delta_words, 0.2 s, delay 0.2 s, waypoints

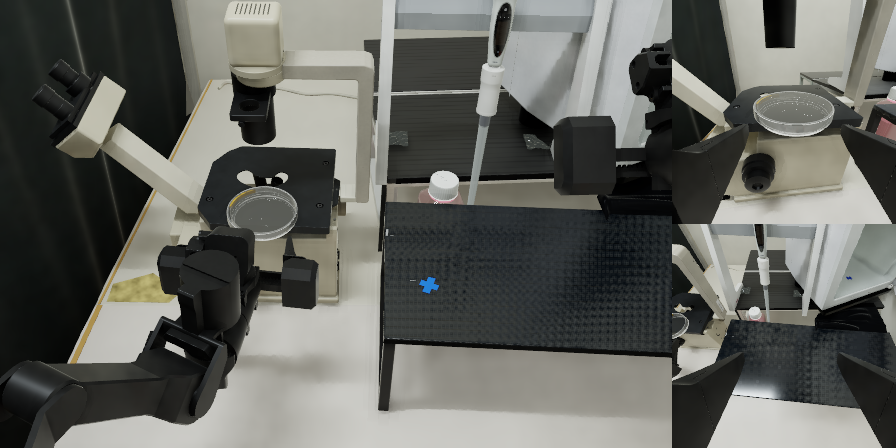R 269 373 475, -1 66 75, 100 -1 3, 86. L -105 594 593, 14 12 98, 99 0 -14, 86. Camera 769, 0 69 72, 100 0 0

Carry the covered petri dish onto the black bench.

R up 1 tipaway 0 L down 1 near 2 tipaway 4 open 1
